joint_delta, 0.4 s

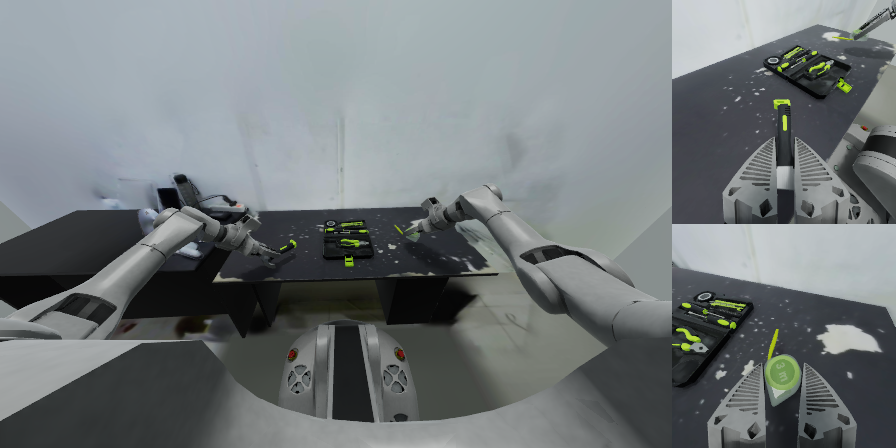R joints -45 -31 -16 -67 7 -57 36, 495 -326 80, 61 21 -77, 34 -94 1, 68. L joints 63 48 13 -87 -9 44 -58, 368 299 77, 46 -45 -76, -70 -71 0, 30. Base. Camera -236 24 615, 84 1 -55, 0 -100 -2

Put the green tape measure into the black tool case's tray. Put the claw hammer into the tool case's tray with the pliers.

R497499501491503497505459 L497495504497500506503470 B500500500
